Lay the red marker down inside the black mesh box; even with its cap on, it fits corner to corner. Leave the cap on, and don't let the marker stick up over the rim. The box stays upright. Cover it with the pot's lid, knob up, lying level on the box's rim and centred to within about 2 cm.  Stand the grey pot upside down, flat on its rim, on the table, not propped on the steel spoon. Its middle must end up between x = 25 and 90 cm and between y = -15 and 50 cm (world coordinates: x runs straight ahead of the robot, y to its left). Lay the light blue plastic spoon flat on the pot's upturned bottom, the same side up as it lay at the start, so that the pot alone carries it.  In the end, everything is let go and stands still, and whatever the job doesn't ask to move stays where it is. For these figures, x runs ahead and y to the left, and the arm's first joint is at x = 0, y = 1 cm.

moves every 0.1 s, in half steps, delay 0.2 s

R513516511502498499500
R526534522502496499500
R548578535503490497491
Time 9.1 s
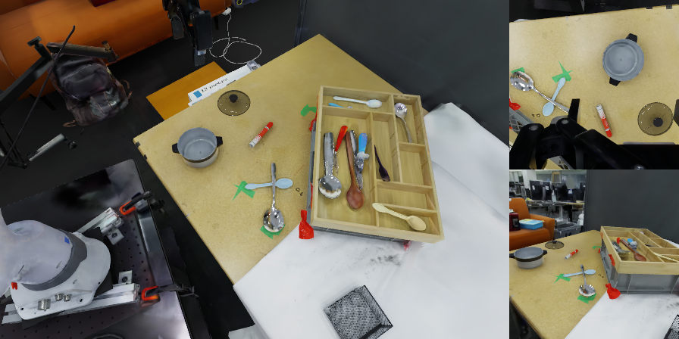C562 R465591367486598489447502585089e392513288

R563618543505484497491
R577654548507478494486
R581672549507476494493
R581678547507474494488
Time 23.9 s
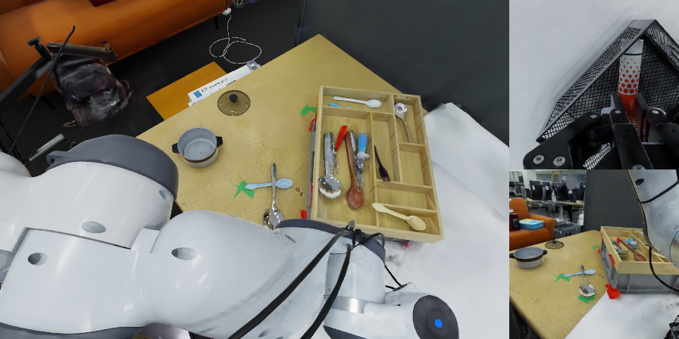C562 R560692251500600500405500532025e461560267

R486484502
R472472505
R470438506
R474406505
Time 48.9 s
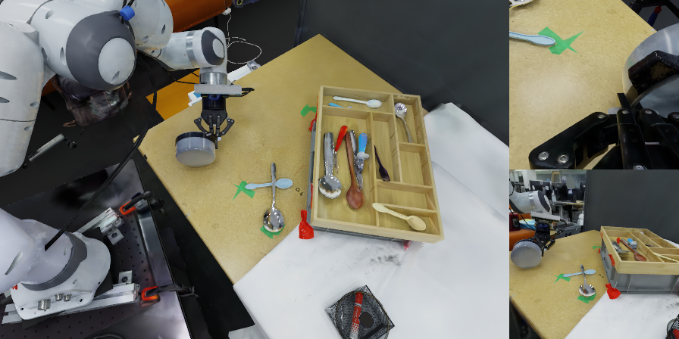C562 R466683370500555416402485490006e425567348

R498498492495504497495
R498498492495504497495
R498498492495504497495
R498498492495504497495
R498500494
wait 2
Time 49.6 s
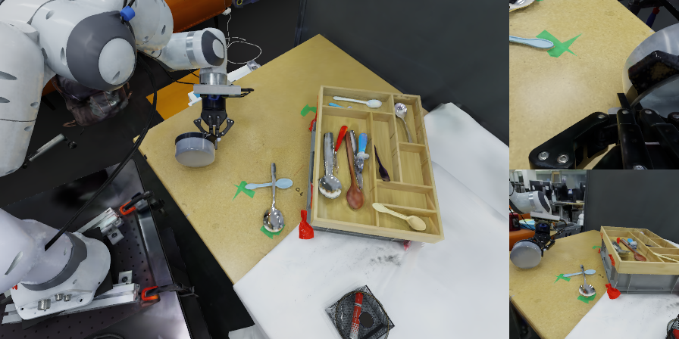C562 R465683369500553415401487492006e425567348

hold
hold
hold
hold
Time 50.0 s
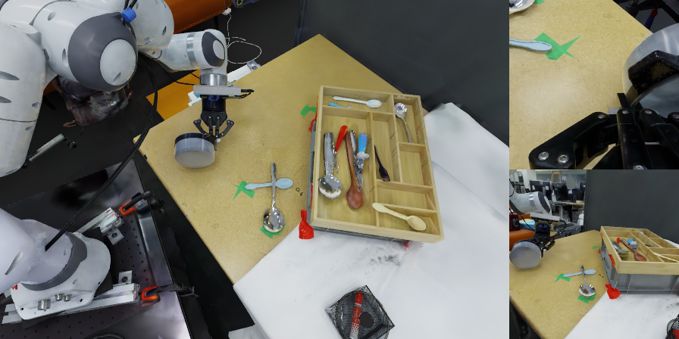C562 R465683369499552415401487492006e425567348

hold
hold
hold
R498500501501500502537
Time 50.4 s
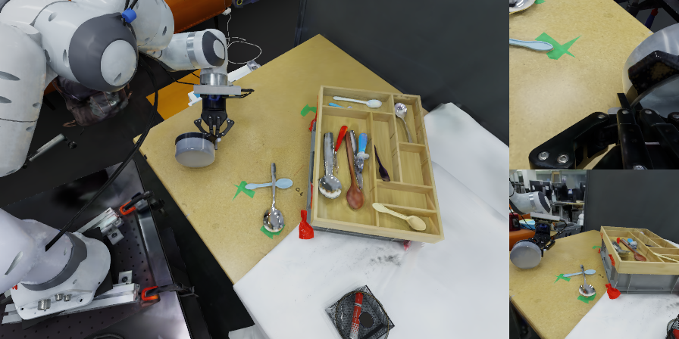C562 R466683369499553415401487493006e425568348

R498498501501500502537
R498498501501500502534
R498498499501500502524
R498498499501500502515
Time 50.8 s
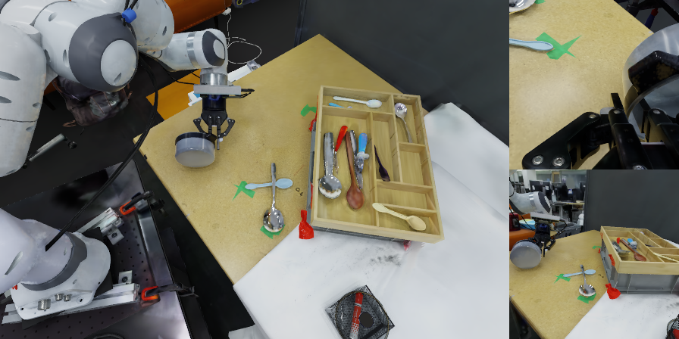C562 R466683369499553415401487492028e425568348

R498498499501500502506
R494494502
R489488505
R488474524
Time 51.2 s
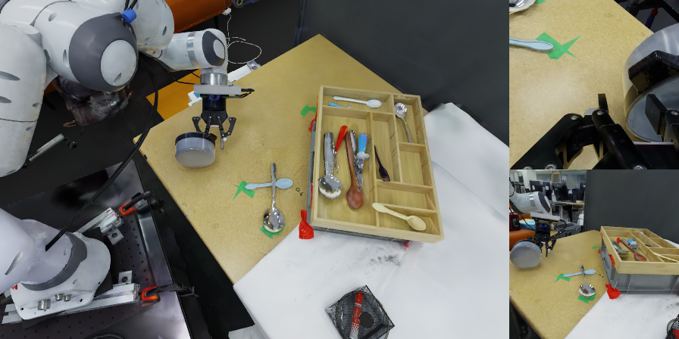C562 R466683369499552415401487493043e424568348

R486462543
R488444557514504505500
R490432563528508505500
R493424543551518512509
R497416519572526516509
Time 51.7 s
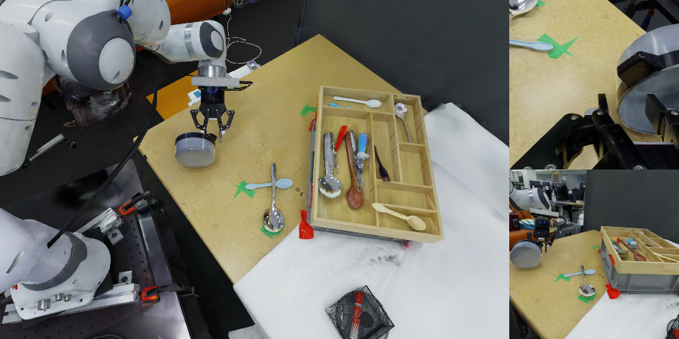C562 R464678376499555417401487493043e424564346

R502416491586534521511
R503416466590538522500
R500426446589540524507
R494442439587540525500
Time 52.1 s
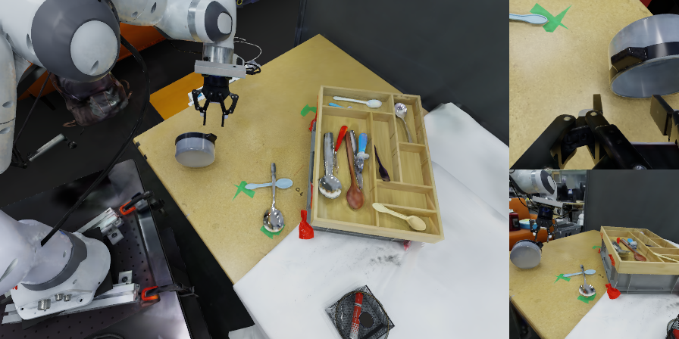C562 R467668383482581444402479502056e426549334

R492460432586538527500
R496472431584538528500
R505482431580540531500
R513486432578540531500
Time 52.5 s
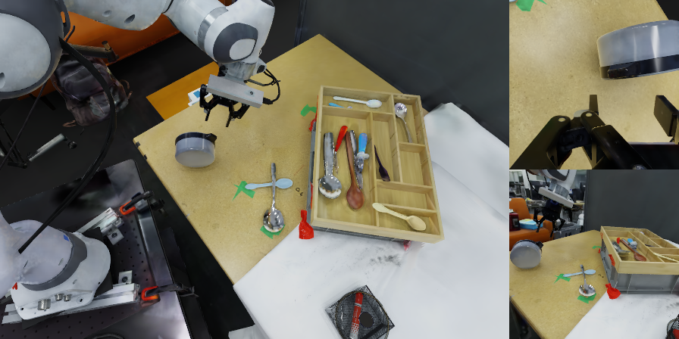C562 R469660377459590489409460510058e428532314

R522492441577540534500
R528498447576538536500
R526510456575534540500
R524524465574532545500
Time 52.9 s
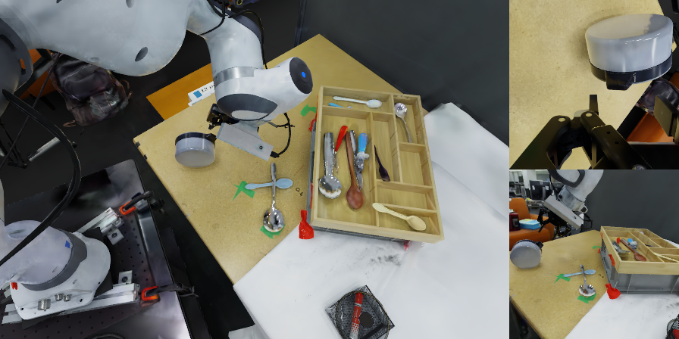C562 R473658367444576533422439509058e433529300

R507540488562526540500
R494548510552520534500
R480542526535510522500
R469528533520504511500
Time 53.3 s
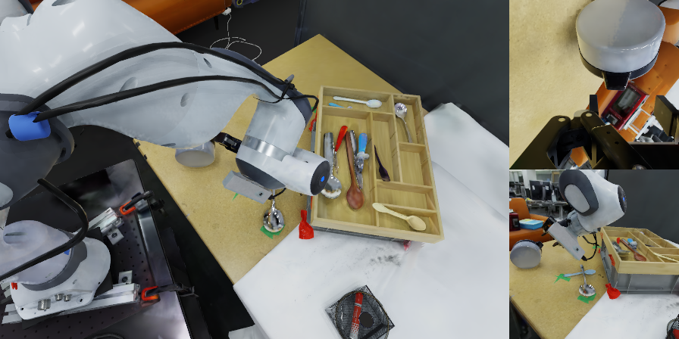C562 R475662361439548563437422498058e443535292

R478510528509500504500
R491494519
R501490510
R503492505
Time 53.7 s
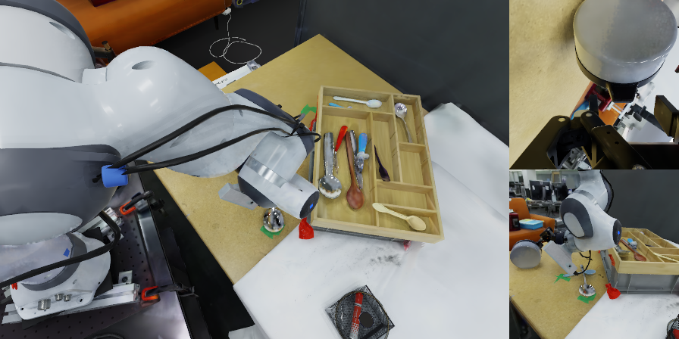C562 R471666364437539567442419493058e450542291

R502492501
R501494502
R500494500
R500494500
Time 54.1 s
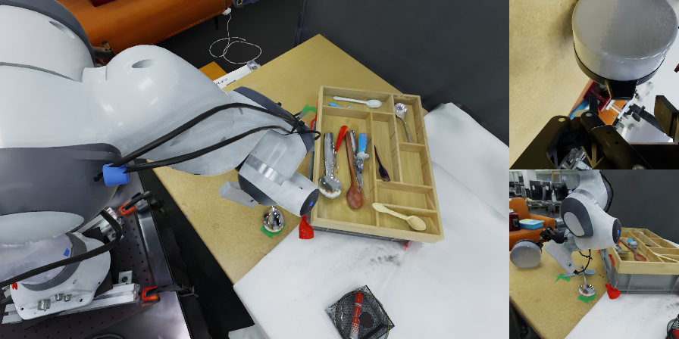C562 R471666365437539567442419493058e450542291

R501496498
R499498496
R499500496
R495502497
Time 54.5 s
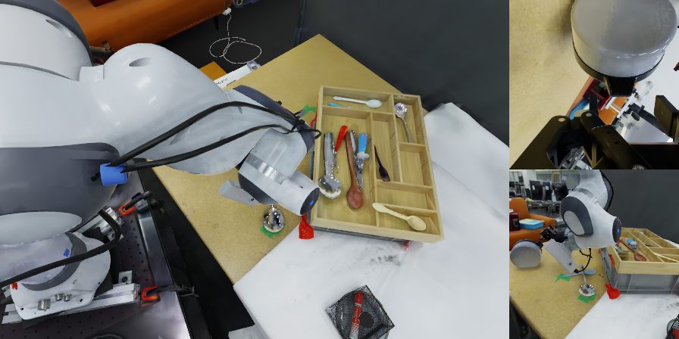C562 R472665365437539568442419492058e449541291

R495504497
R496502499
hold
hold
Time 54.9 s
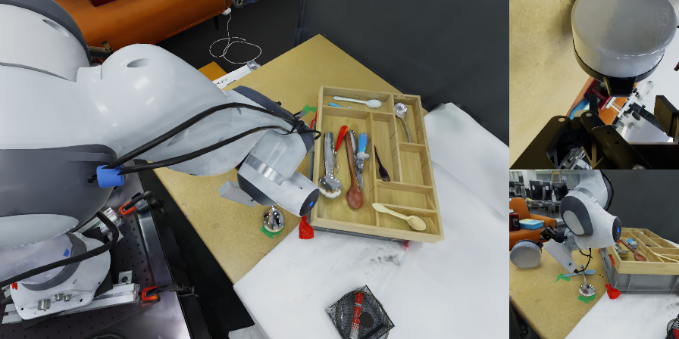C562 R471665365438539568441419493058e449541290

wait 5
R498504509
R494508518
R487512528
R478518535501500502500
R471522539
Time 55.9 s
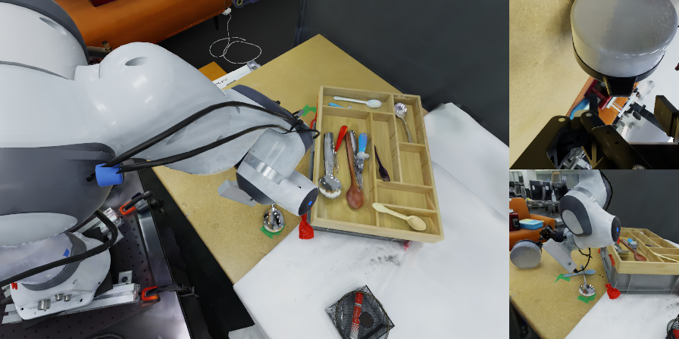C562 R471665366438539568441420493058e449541291

R468526537499500504500
R470526528
R474524519
R484520510
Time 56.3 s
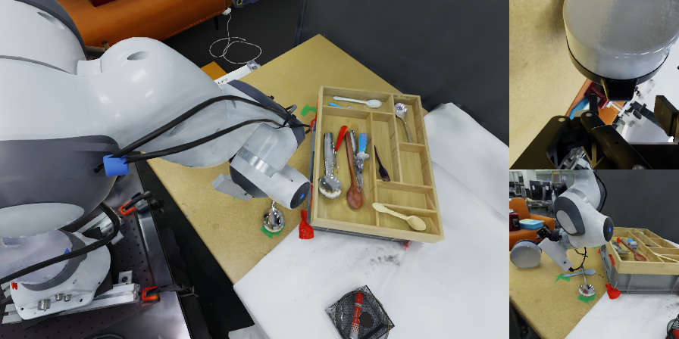C562 R467667371438539568442419493058e449541292

R493516506
R500512506
R502512506
R502510506
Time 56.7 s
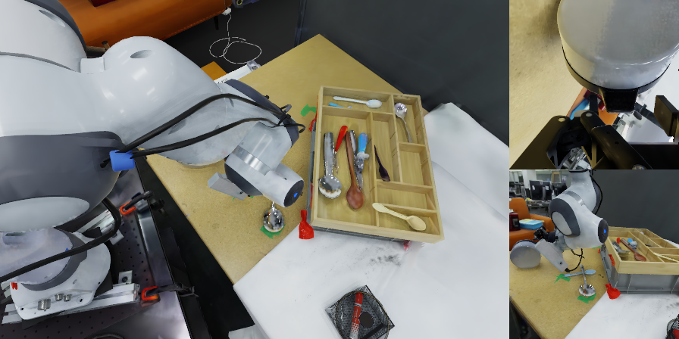C562 R465668372438539568442419494058e449541293

R502510506
R505506505500498500460
R507502504500498500460
R507500502500498500460
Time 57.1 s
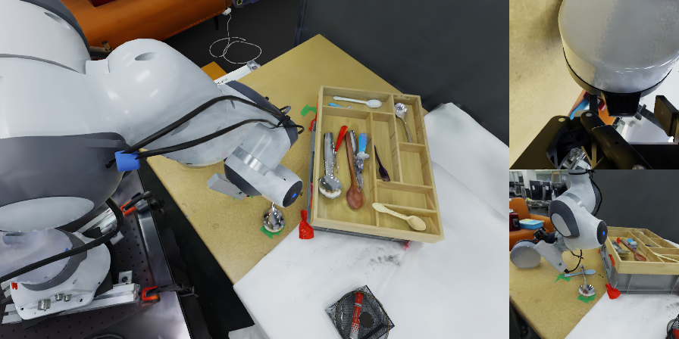C562 R464669372438538568443418493055e449542293

R506500498500500500460
R501500496501500502462
R498498494501500502462
R495490489501500502462
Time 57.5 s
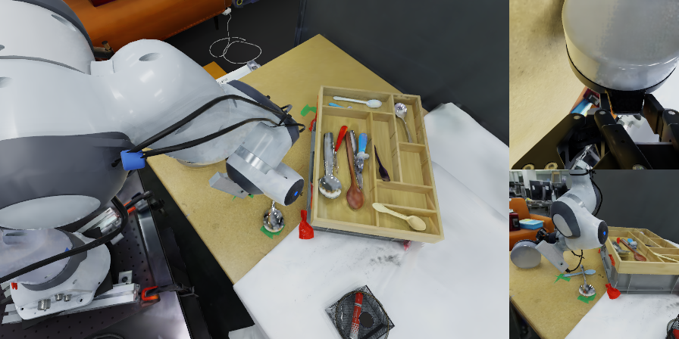C562 R465669373438538568442419493039e450543294

R489480482
R493464489489500505490
R495448497476500510490
R505456511452504521490
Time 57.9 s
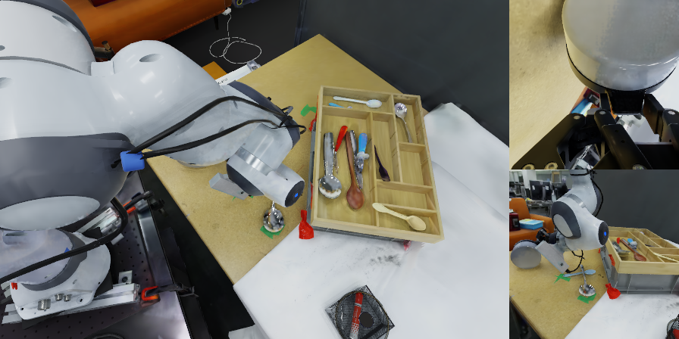C562 R465669372438538568442418494039e449542294

R512470522431506528490
R513494519415508531490
R512514513409512530490
R510530499406516527490
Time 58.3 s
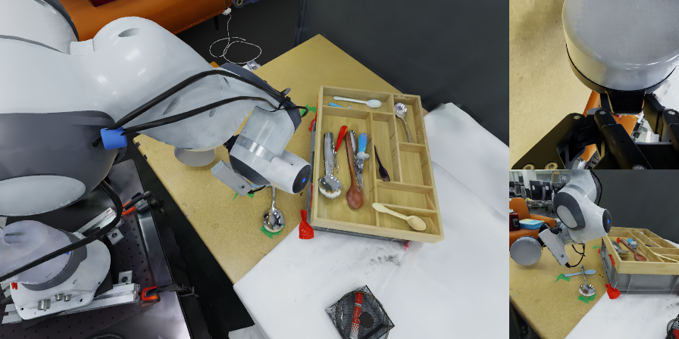C562 R467666374434547559453413517039e446540298

R510538489403520525490
R511544479402524521490
R512548474404526519490
R511548470403528517490
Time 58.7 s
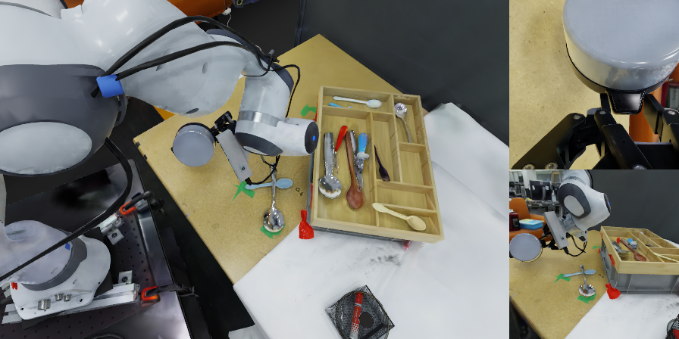C562 R468670374431561538466426558039e444541306

R510546468403528515490
R507544463402528513490
R506542461403530509490
R505548465417526505490
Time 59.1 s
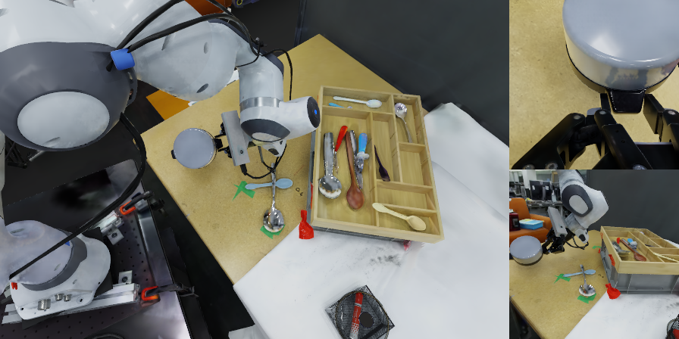C562 R469678369430570516480460589039e443545314

R505552470429522504490
R503552479453514504490
R502552485470508504490
R501542487482506503490
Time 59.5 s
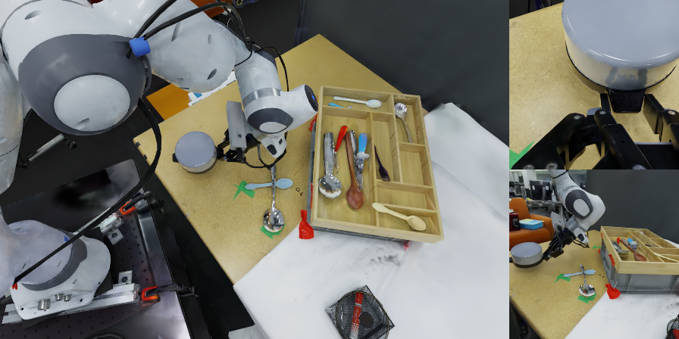C562 R470685365430572498491493599039e444551321

R499534488488504503490
R496522486492502502490
R493514487494502502490
R493506489
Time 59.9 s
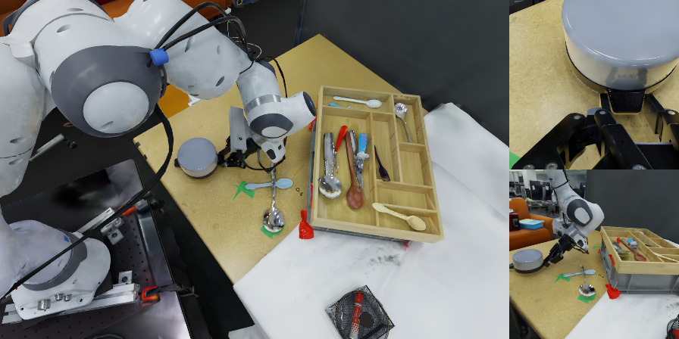C562 R470692364429571496492498600039e446556323

R496500493
R497498495
R498498494
R498498494
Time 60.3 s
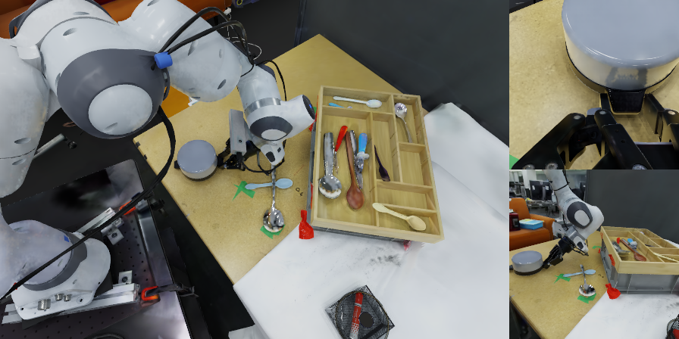C562 R469693363429570495492498600039e446557324

R498498494
R497498495
R497498497
R498498499
R496496499
R496496501
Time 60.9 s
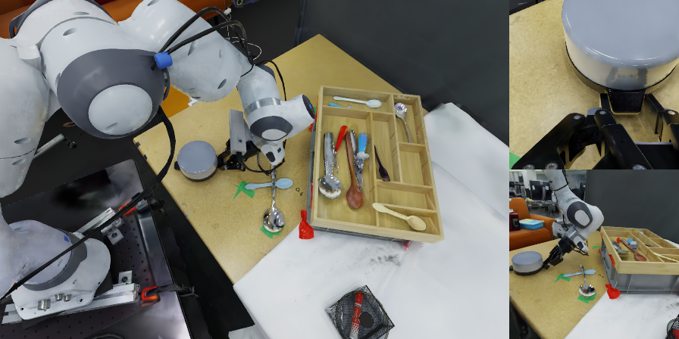C562 R469693362429570494492500600039e446557323

R496496501
R496496501
R496498499
R498498499
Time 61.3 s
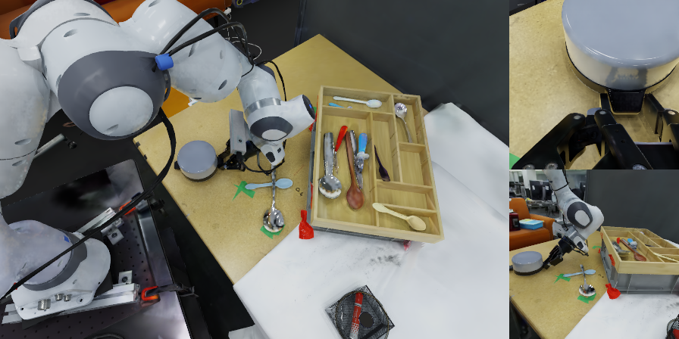C562 R469693363429570495493500600039e447557323

R498496499
R498496499
R499496498
hold
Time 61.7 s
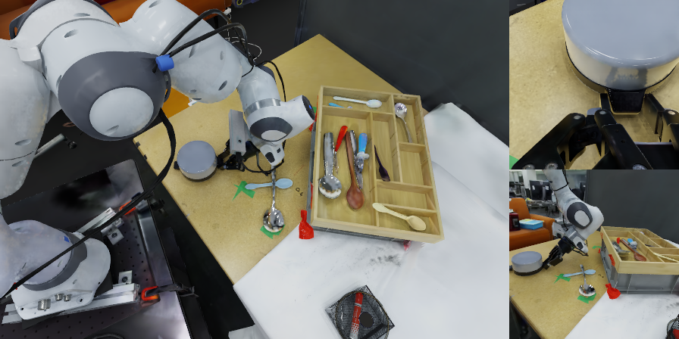C562 R469693362429570495493500600039e447557323

hold
hold
hold
hold
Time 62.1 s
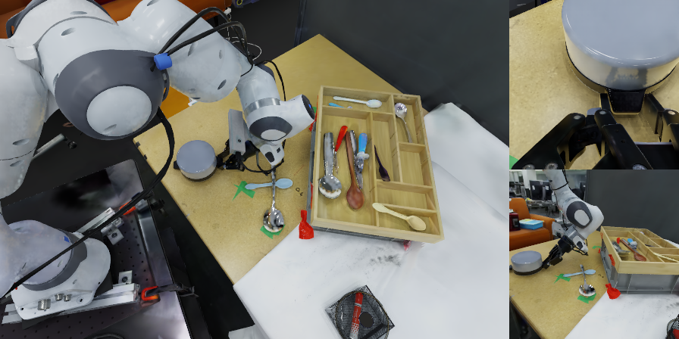C562 R469692362429570495493500600039e446556323

R500500500500500500518
R500500500500500500518
R500500500500500500518
R500500500500500500511
R500490494
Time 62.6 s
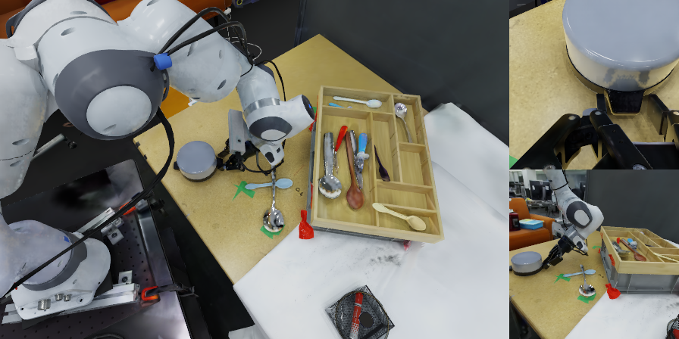C562 R469692362429570495493500600055e446556323

R499480488
R519454485499500496500
R538430486500500494500
R570422469503500470493
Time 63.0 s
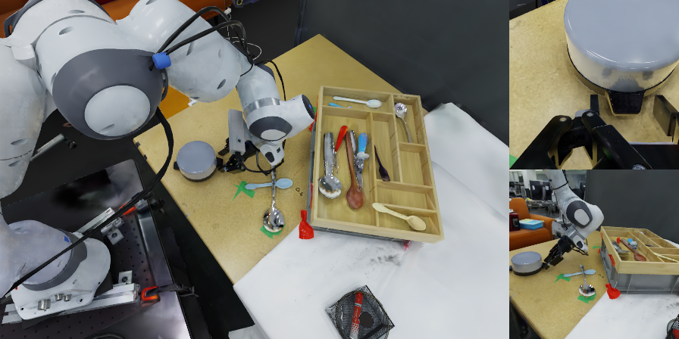C562 R469691362429571495493500600057e446554322

R593420451503500448493
R602432432504500427487
R599440420505500416492
R597448421504498412487
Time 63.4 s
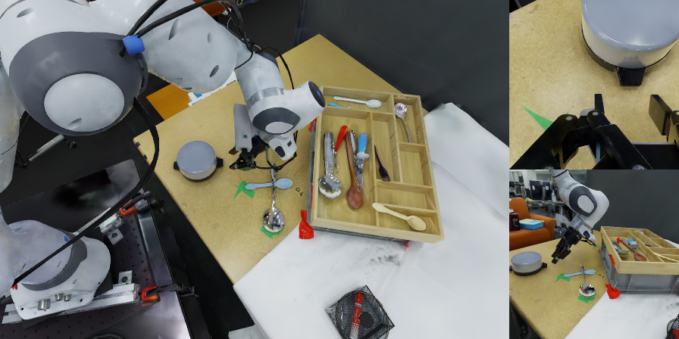C562 R484682357446584497493499600048e440545317

R599456427506498412493
R572494444503498431493
R547530459502500452500
R513548472500500475500
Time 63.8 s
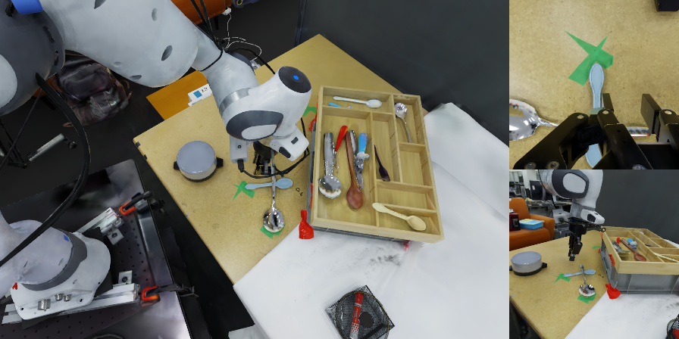C562 R502675347489599500493499600034e431532311

R499552480499500488500
R499536490497500495500
R504522499
R510512506
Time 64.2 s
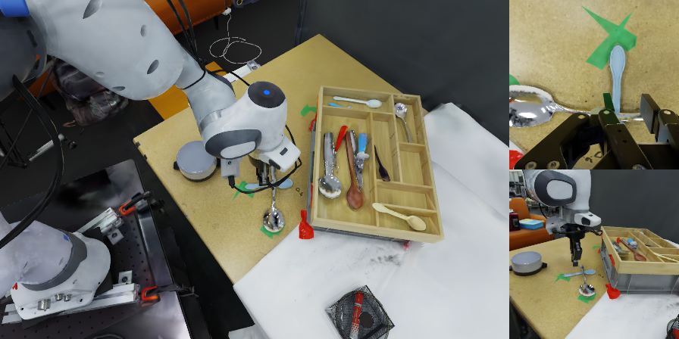C562 R502681342499600500493499600033e429531311

R512508507
R512508507
R512508505
R512508505
R511508503
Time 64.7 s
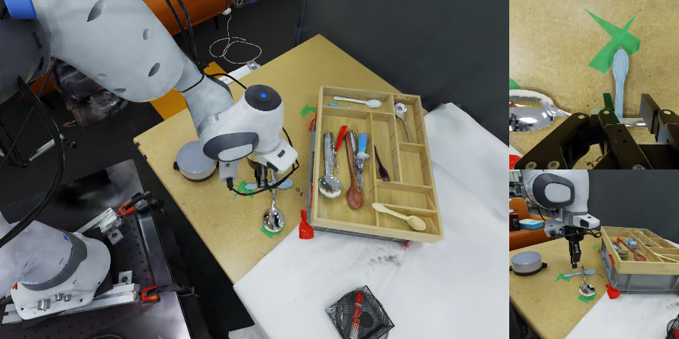C562 R501682342499600500493500600033e429531311

R511506503
R509504502
R505502503
hold
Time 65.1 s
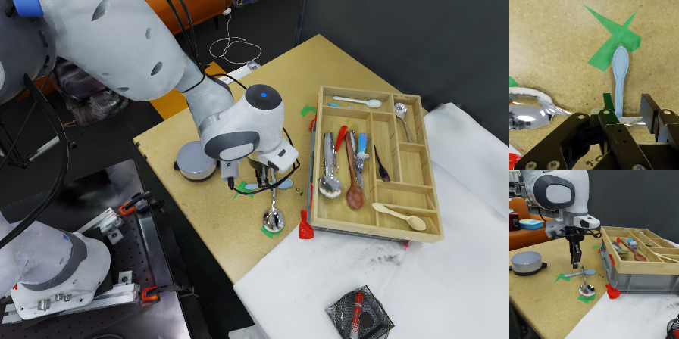C562 R503683342500600499492501600033e430532312

hold
hold
R496498499
hold
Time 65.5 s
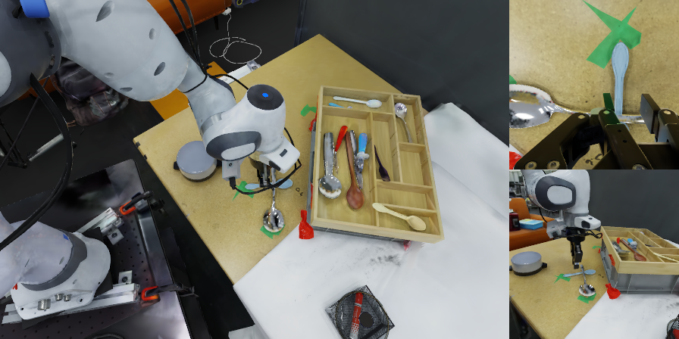C562 R503683343500600499493501600033e430533313

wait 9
R503512503
R510528506
R510550506
R508570506
R505570505
R502566501
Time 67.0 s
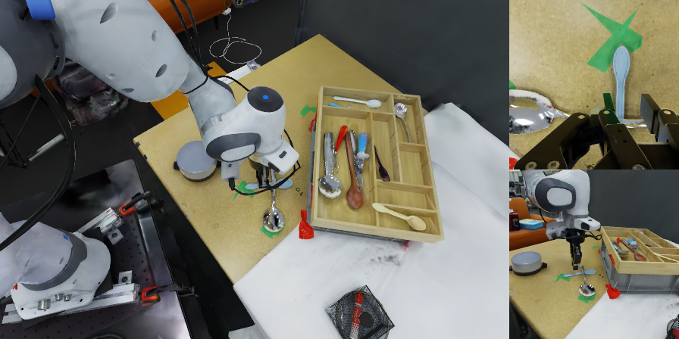C562 R502686342498600499494501600033e431534314

R506546500503496497500
R511528503503496497500
R516514506505496497500
R517508508505496497500
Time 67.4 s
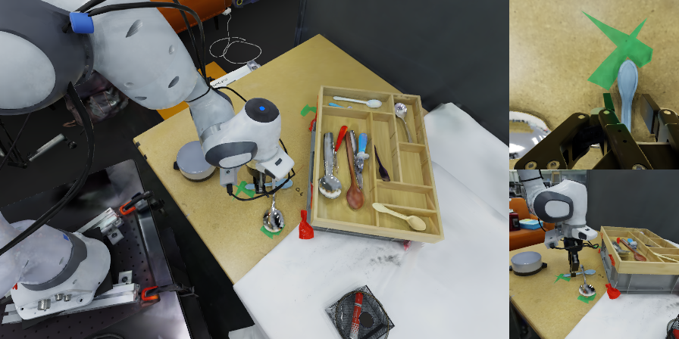C562 R500693341498600498494502600033e434538316

R517506508505496497480
R515506509503496497480
R512506505503498497484
R509506504501498498494
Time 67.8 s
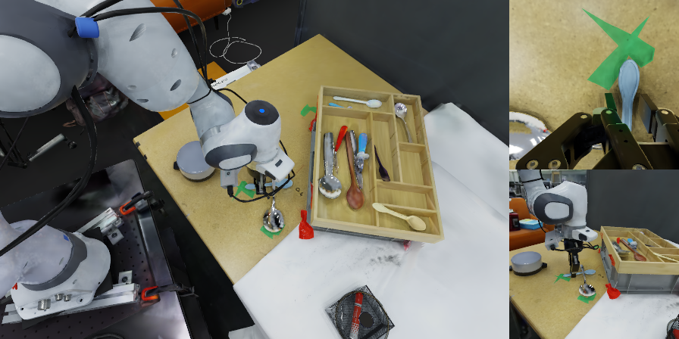C562 R501693342499600499493500600020e435538316

R506506498499502498500
R503506495500504500500
R500506485500510500500
R498506476498516501500
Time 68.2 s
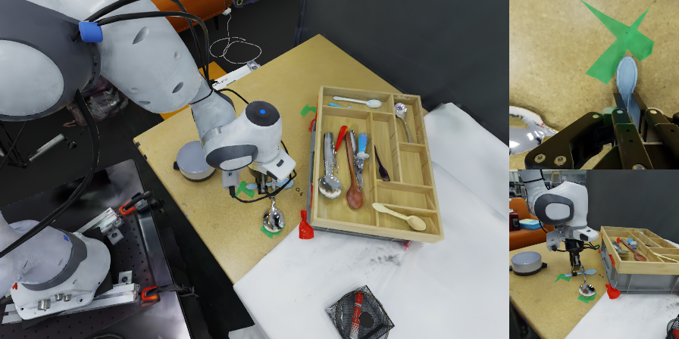C562 R502693342500600500493500600014e436538315

R496506468498520501500
R490506463498522501500
R480506464498520501500
R470504464496518501500
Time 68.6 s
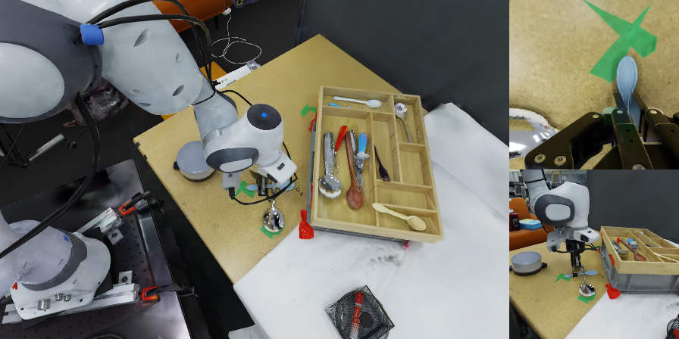C562 R503694340500600502499498600014e436538315

R463504470496514501500
R458502474496510501500
R457502476496508501500
R457502478495508503500
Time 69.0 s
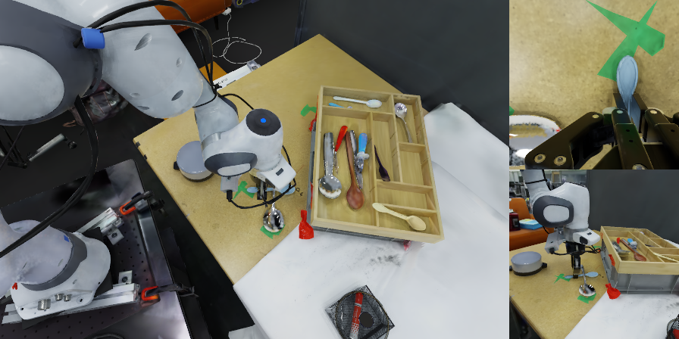C562 R503694338501600502503498600014e436538314

R460502482495506503500
R463502485495506503500
R465502486495506503500
R465502486497506503500
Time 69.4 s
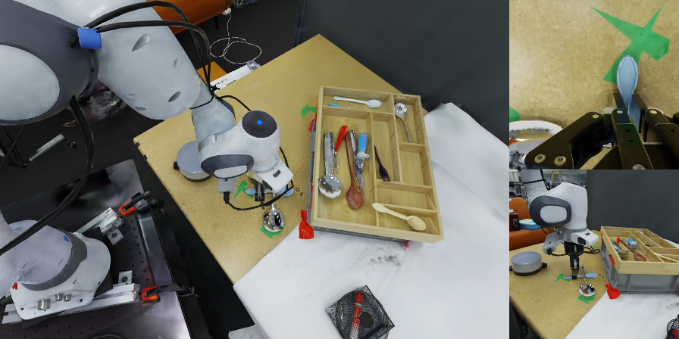C562 R502694337501600502504498600014e436538314

R465502486497506503500
R465502486495506503500
R465502486495506505500
R470502487495504503500
R474502488497504503500
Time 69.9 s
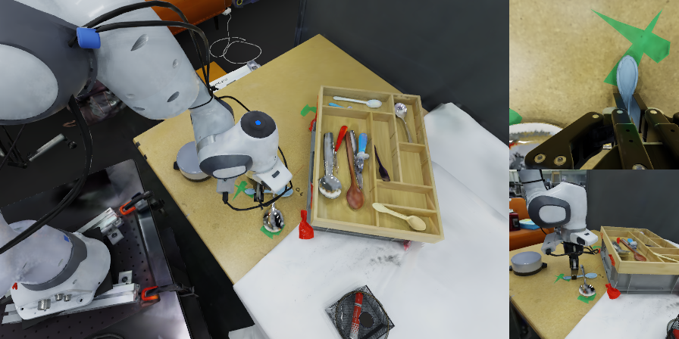C562 R501694337501600502505498600014e436537314

R477502490497504503500
R479502491
R483502492
R490502494
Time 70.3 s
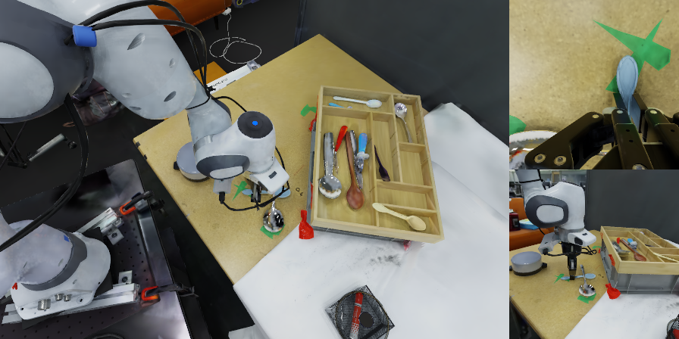C562 R499694337501600501506499600014e435537314

R493502496
R497502495
R497500497
R497502497
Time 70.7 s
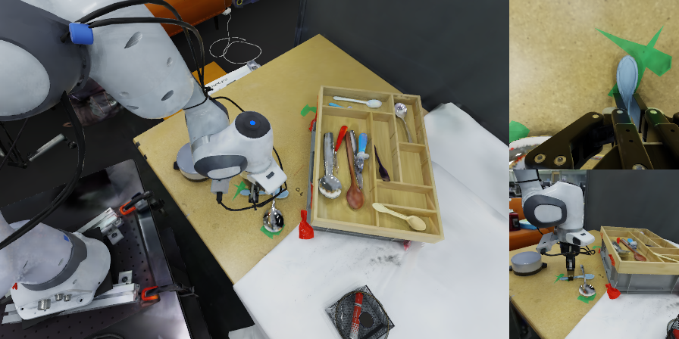C562 R498694336501600501507499600014e434536314

R493500496
R486500495
R478498495
R470496497
R461496500
R457496501
R453496502
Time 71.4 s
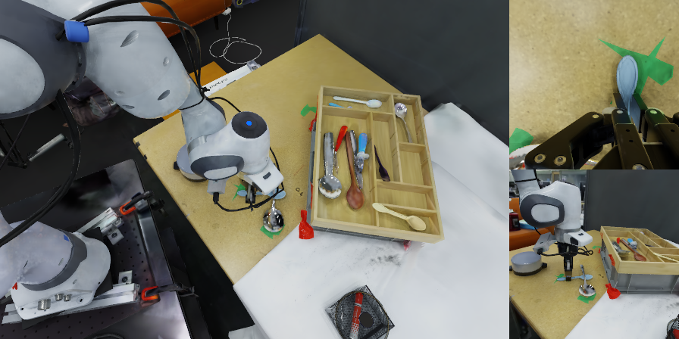C562 R494694336500600500507500600014e433535314

R453496502
R453496504
R452496506
R458496507
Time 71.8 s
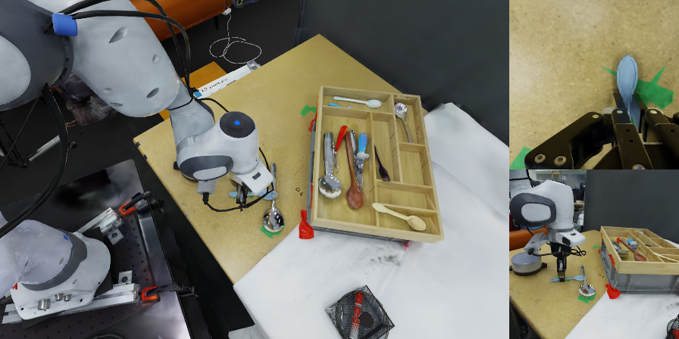C562 R488694335499600499507501600014e431534314

R463496510
R473496509
R482496511
R490496511
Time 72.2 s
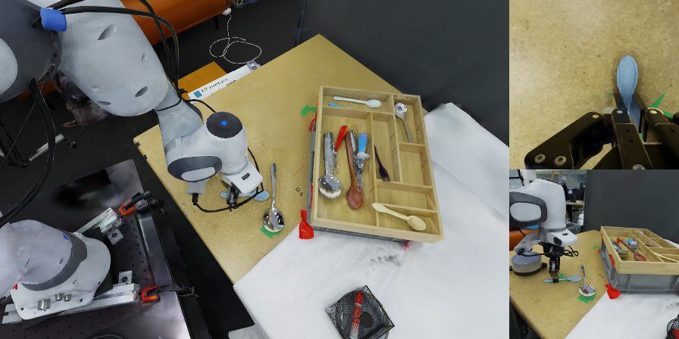C562 R482694334499600499506501600014e429532314

R497496511
R499496513502500499487
R501496512502500499487
R502496514502500499488
